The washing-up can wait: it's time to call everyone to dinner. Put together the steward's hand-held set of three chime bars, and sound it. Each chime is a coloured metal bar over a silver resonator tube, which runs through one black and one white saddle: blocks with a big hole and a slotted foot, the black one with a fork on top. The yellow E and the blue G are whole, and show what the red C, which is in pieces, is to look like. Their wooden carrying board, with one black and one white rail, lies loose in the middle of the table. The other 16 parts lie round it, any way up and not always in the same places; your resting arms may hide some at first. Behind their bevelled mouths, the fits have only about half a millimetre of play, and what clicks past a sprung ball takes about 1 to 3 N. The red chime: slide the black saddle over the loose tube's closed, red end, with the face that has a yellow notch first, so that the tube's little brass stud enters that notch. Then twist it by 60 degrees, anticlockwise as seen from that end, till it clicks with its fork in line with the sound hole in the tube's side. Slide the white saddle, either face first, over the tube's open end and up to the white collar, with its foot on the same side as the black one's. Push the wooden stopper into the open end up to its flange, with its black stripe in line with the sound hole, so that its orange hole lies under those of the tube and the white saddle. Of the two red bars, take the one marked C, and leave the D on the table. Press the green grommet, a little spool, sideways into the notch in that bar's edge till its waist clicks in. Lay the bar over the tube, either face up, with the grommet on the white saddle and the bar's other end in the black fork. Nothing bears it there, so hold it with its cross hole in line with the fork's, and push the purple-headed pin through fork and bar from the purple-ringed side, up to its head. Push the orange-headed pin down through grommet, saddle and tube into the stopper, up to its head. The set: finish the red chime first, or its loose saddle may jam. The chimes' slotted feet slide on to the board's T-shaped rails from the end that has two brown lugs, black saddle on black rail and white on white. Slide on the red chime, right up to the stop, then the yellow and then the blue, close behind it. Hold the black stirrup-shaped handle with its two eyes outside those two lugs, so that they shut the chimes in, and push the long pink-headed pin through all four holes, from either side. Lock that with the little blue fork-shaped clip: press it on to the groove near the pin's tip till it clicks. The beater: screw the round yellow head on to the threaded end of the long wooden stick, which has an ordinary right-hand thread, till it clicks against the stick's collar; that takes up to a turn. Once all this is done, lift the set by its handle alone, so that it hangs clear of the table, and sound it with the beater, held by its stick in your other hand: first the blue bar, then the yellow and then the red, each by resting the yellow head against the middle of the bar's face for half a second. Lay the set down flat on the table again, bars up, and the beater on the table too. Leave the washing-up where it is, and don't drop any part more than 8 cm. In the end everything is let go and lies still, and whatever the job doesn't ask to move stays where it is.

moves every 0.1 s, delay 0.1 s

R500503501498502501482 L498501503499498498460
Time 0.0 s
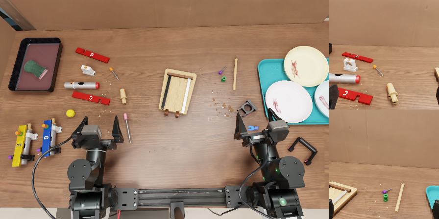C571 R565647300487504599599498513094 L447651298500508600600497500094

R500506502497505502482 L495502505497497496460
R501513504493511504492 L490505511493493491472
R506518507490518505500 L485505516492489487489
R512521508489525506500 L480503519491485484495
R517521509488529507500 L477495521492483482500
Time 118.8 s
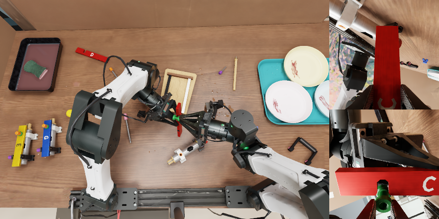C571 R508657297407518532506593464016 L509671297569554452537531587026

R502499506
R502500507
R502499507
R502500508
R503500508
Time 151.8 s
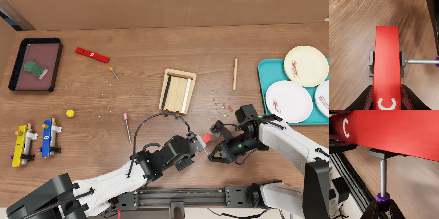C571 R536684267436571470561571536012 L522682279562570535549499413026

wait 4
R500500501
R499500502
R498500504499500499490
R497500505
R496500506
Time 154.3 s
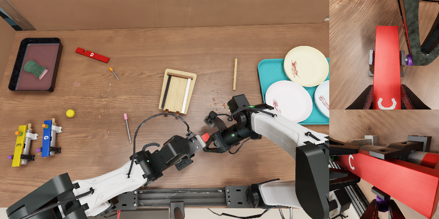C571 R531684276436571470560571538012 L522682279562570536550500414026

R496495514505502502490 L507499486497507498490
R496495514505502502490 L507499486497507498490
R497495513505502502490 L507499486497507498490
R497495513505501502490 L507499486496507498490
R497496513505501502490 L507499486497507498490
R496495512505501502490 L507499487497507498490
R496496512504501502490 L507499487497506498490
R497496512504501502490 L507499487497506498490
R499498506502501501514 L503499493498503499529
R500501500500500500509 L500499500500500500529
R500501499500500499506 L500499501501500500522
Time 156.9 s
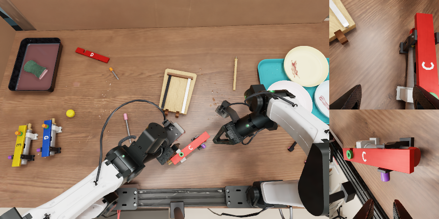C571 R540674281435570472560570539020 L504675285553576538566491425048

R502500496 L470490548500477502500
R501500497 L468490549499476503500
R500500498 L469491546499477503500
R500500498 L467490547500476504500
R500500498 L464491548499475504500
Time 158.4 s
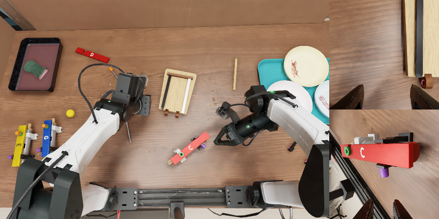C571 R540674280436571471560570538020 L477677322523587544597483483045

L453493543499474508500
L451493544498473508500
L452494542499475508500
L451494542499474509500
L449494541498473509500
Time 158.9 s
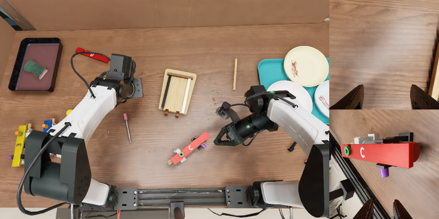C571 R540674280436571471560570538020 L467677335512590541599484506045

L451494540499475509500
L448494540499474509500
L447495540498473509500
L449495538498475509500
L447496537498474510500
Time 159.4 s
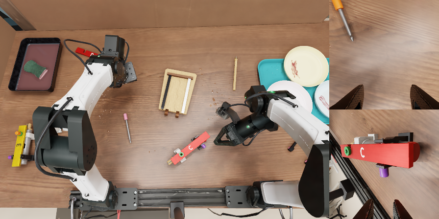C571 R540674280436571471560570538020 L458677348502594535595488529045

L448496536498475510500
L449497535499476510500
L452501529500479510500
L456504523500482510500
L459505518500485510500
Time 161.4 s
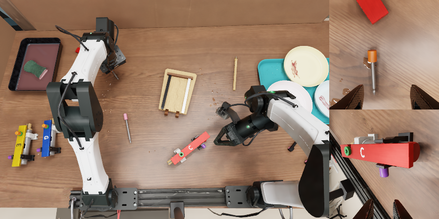C571 R540674280436571471560570538020 L442684364488596527583494556045

L489498501500497506500
L495499500500499504500
L497499500
hold
hold
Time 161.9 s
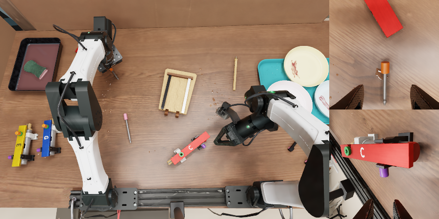C571 R540674280436571471560570538020 L438684365481594527581499559045

hold
L502501499
L502501499
L502501499
L502501499
L502501499
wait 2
L500505501
L499510502500499500500
L498518504
L497525503499498500500
L496527500
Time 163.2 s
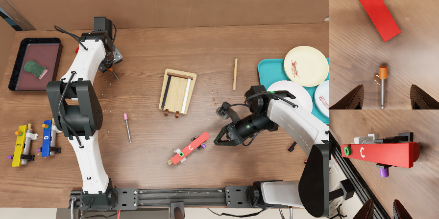C571 R540674280436571471560570538020 L438685367481594529581498559045

L496520497
L496518497
L495518497
L495520497
L494519496498498500500
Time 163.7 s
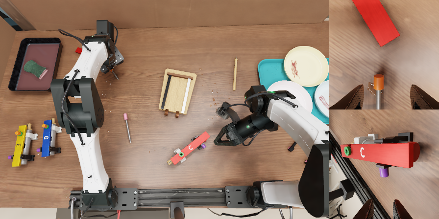C571 R540674280436571471560570538020 L438690369481594529581498559045

L494517496
L494516495498498500500
L494518495497498500500
L494518494496498500500
L494515494497498500500
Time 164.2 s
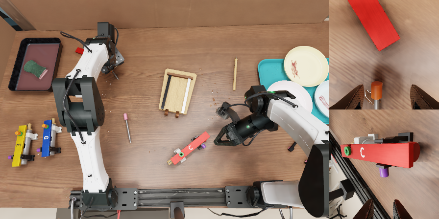C571 R540674280436571471560570538020 L437694370481594530580498559045

L494510495
L495506496
L495506495
L495506495
L496506495
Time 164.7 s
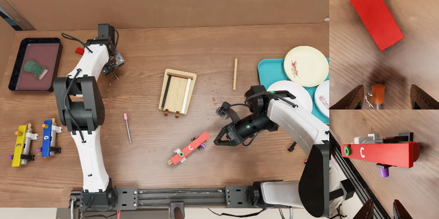C571 R540674280436571471560570538020 L437695369481594529580498560045

L497505496
L499503498
hold
hold
hold
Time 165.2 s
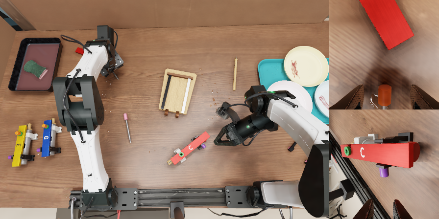C571 R540674280436571471560570538020 L436697368481594527579499561045

L500500500500500500460
L500500500500500500460
L500500500500500500478
L500500500500500500490
L500500500500500500490
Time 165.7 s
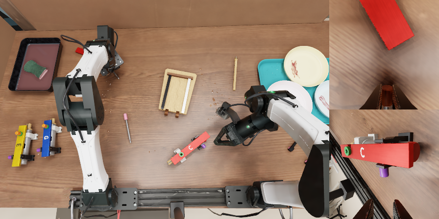C571 R540674280436571471560570538020 L436697368481594527579499561011

L500500500500500500490
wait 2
L501494500
L501487500
L507480498500503500490
L513472496501505500490
L523471490502509500490
L532471484503513500490
L541472482505517500490
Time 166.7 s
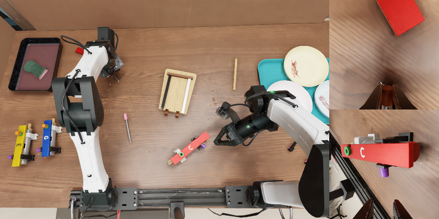C571 R540674280436571471560570538020 L437697363481595523580502560011

L545473482506520499490
L544476480505520499490
L543478479504520499490
L544480479504520499490
L545480479504520498490
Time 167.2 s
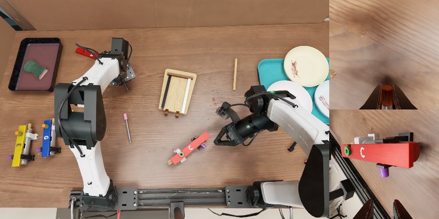C571 R540674280436571471560570538020 L451695353485595528590502543011

L536480485504517498490
L536480485504517498490
L538481484505517498490
L542481480504519498490
L537481484504517498490
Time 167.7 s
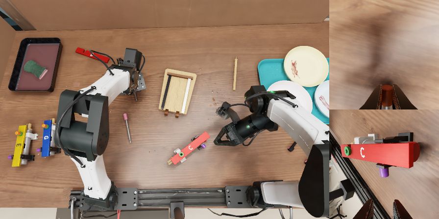C571 R540674280436571471560570538020 L464696343491595530597502525011

L532483488504515498490
L529486490504513498490
L528488490504512497490
L526487491504512497490
L522485494504510497490
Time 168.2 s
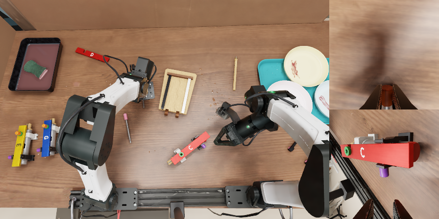C571 R540674280436571471560570538020 L473697337495595531599502511011

L518488496503509497490
L516491497503507497490
L515493497503507497490
L515496496502506498490
L514498495501506498490
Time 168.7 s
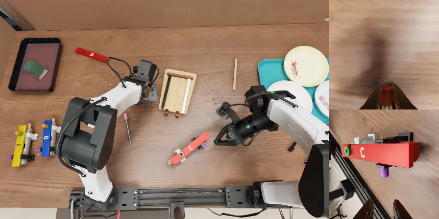C571 R540674280436571471560570538020 L475697336497594533600501507011

L513500495500506498490
L512502495500505498490
L511502495500505498490
L511502494499505498490
L510502493498505498490
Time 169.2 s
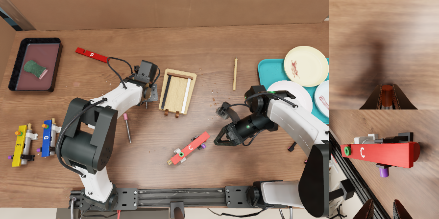C571 R540674280436571471560570538020 L476696336498593535600500506011

L510502493498505498490
L510502493499505499490
L510502493499505499490
L509502493498504499490
L508502493498503499490
L508502494498503499490
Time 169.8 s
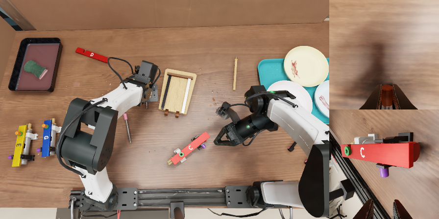C571 R540674280436571471560570538020 L477696336498593536600501505011

L507502494498503499490
L506502494498503499490
L505502495498502499490
L504502495
L501501498499500499529
L497499502500499500529
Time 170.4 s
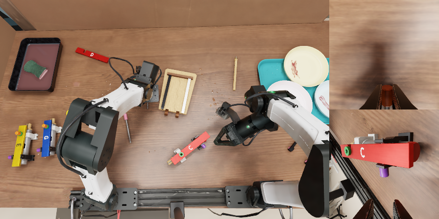C571 R540674280436571471560570538020 L478696336498593536600501503014

L496498503501499500520
L495497505
L495491504
L495486502
L495474499
L496464498
L498461503504498500500
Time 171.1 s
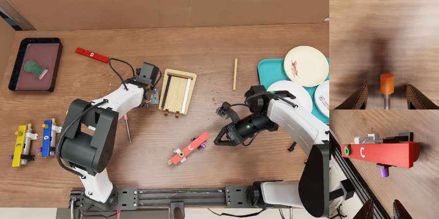C571 R540674280436571471560570538020 L477696332498595531600501502038

L499458510503498498506
L500459513500498498506
L502460521503497497500
L503465528499497496500
L501474526491497496500
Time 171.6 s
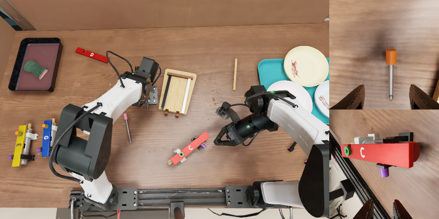C571 R540674280436571471560570538020 L477689328497598521600503502043

L500482529487497496500
L499489528485498496500
L500489525491498496500
L500489526493499495500
L499487524490499496500
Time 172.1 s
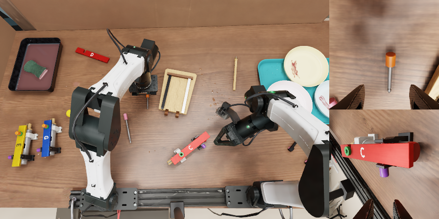C571 R540674280436571471560570538020 L477687332497600495600503504043

L498489524494499496500
L498493523497499496500
L497491518497500497500
L498490518
L497492516503499498500
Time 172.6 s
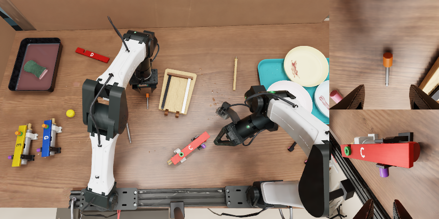C571 R540674280436571471560570538020 L478686335500598479600501504043

L496492514504499498500
L495491513504499499500
L495491513505499499500
L494492512504499499500
L495493510504499500500
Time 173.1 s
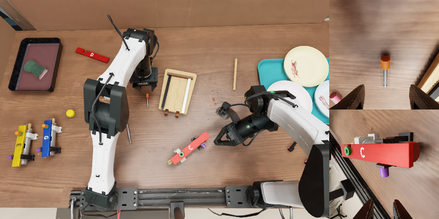C571 R540674280436571471560570538020 L478685336501598479600500504043

L497495507
L499498503
L500499502
L500499502
hold
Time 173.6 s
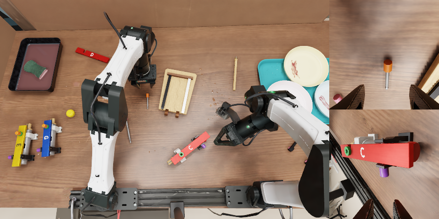C571 R540674280436571471560570538020 L477684338502598481600499505043

hold
L501505499
L503510498
L503518494
L502524488
L501523485496500501500
L501519487497500501500
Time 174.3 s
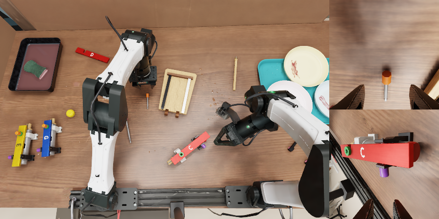C571 R540674280436571471560570538020 L477689339502599484600498505043

L501515488
L501513488
L502511488
L502510489
L502509489
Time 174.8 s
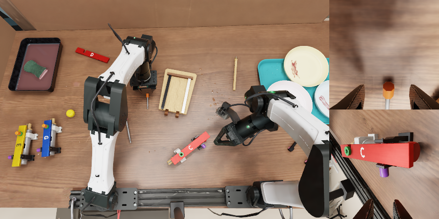C571 R540674280436571471560570538020 L477694338502599483600499505043

L502510489
L502508489
L502506490
L502504490
L502503490
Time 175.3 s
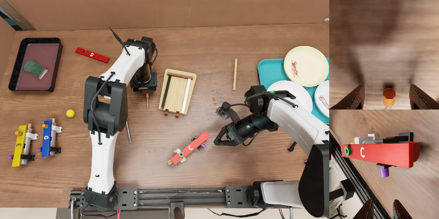C571 R540674280436571471560570538020 L477697337502599483600499505043

L503503490
L502503490
L503501493
L502500494
L502500495
L501500496
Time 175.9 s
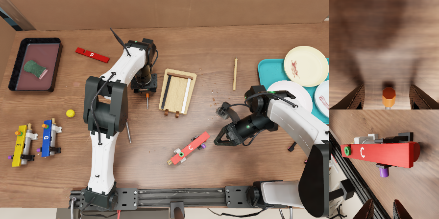C571 R540674280436571471560570538020 L477697336502598482600499504043

L501500497
L501500498
L500500498
L500500498499500500460
L500501499499500500460
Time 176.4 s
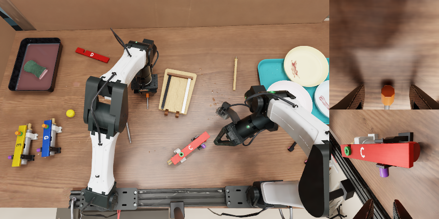C571 R540674280436571471560570538020 L478697335502598482600499504032

L498500501500500500479
L497500502501500500490
L497500502500500500490
L497500501500500501490
L497500502
L497500502
R497500497503500500500 L497494501
R495501495505500499500 L497488501
R490500490511500498500 L498480500503502501490
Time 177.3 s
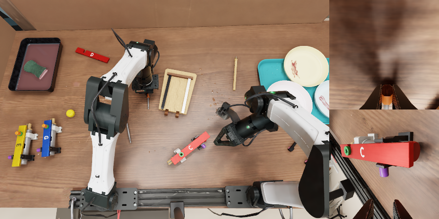C571 R540674280436571472561570538020 L478697334502598481600499504011

R485499486516500498500 L500472500506504502490
R482499481519500497500 L505467495512508503490
R482500479519501497500 L509466489517512505490
R483501479518503496500 L513470485520515505490
R485503479517504495500 L512474482520516506490
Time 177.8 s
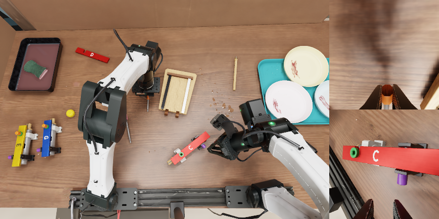C571 R533673274436577492559555559020 L480691330497599490600503497011

R486505480517506494500 L509477480520515506490
R487506482517507493500 L508478479521515506490
R490507486517509493500 L509477479522515506490
R492507491517512493500 L510476479522514505490
R497507498514513494500 L510476479522514504490
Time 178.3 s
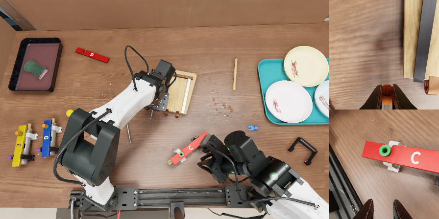C571 R524673262437577511555535576020 L486685319493598519597511478011

R500505506512514495500 L509477479522513503490
R504504512508513496500 L509477478523512502490
R504502512506510498500 L510478478523511501490
R503500510505507499500 L511478477523510499490
R502500507504505499500 L511478477523510498490
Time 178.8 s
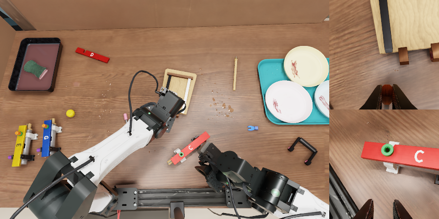C571 R523674261441577523562526574020 L492678308501588548592518465011

R501500506504503499500 L511477477523509496490
R501500505503503499500 L511477476523508495490
R500500504503502500500 L511477475522506493490
R500500502 L511477475521505492490
L511477475520504489490
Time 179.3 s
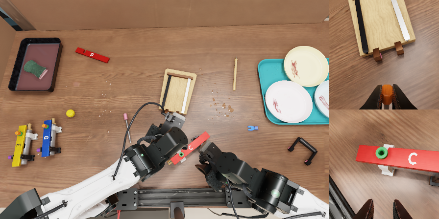C571 R524674262442577527565523573020 L500671295519569570587521456011

L511476474520503487490
L511476473518502485490
L510477474517501484490
L504482485512498488490
L502485487509497490490
